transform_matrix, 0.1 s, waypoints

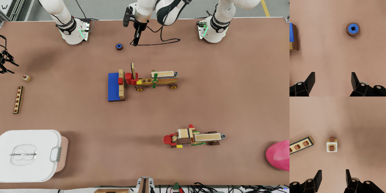R 339 -803 133, 7 33 -94, -97 24 2, 51. L 157 -45 156, 5 -26 -96, -99 13 -9, 72. Camera 830 28 933, -35 -2 -94, 0 100 -2
right matrix: -0.235 -0.970 0.066 0.339 -0.911 0.244 0.332 -0.803 -0.337 0.018 -0.941 0.133; gripper: 0.051
left matrix: -0.151 -0.987 0.049 0.157 -0.956 0.133 -0.263 -0.045 0.253 -0.087 -0.964 0.156; gripper: 0.072

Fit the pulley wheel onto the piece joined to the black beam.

right matrix: -0.271 -0.959 0.078 0.341 -0.926 0.282 0.252 -0.829 -0.264 -0.004 -0.965 0.091
left matrix: -0.153 -0.988 0.022 0.127 -0.968 0.145 -0.203 -0.105 0.198 -0.053 -0.979 0.136
